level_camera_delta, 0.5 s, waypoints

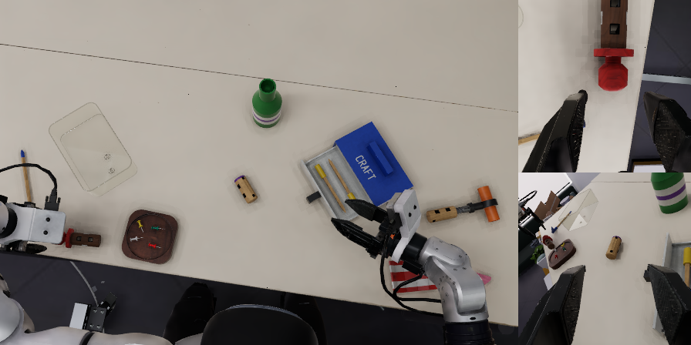R 139 851 156, -82 25 51, 56 49 67, 47. L -370 913 131, 21 98 -2, -7 0 -100, 42. Camera 970, 0 97 25, 100 0 0

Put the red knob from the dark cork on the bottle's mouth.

R501502496500499499499 L500499501502499500501
